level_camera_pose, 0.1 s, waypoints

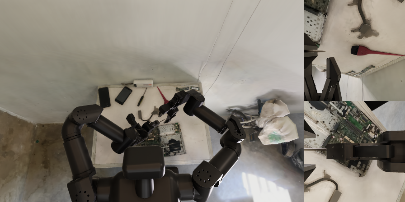R 57 1122 341, -44 82 -36, -63 0 78, 44. L 17 1116 309, 64 58 51, 45 -82 36, 4. Camera 1247, -1 92 38, 100 1 0
R514781335456582464437500578044 L504779327564558551545418536004

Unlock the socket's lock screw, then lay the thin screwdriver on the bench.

R516779336456582464437500578045 L504779327563558552545418537000
